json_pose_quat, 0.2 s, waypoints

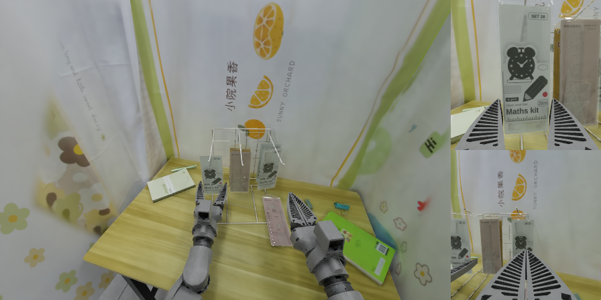R 449 -189 201, 99 11 0, 11 -99 0, 0. L 591 78 108, 100 -8 3, -8 -100 0, 97. Base. Camera 50 28 673, 82 0 -58, 0 -100 0
{"right": {"position": [0.449, -0.189, 0.201], "rotation": [0.039, -0.705, -0.042, -0.707], "gripper": 0.000}, "left": {"position": [0.591, 0.078, 0.108], "rotation": [0.029, 0.697, -0.028, 0.716], "gripper": 0.097}, "base": [0.000, 0.000, 0.000]}

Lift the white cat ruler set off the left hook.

{"right": {"position": [0.449, -0.190, 0.201]}, "left": {"position": [0.581, 0.078, 0.109], "rotation": [0.030, 0.696, -0.027, 0.717], "gripper": 0.093}, "base": [0.000, 0.000, -0.001]}
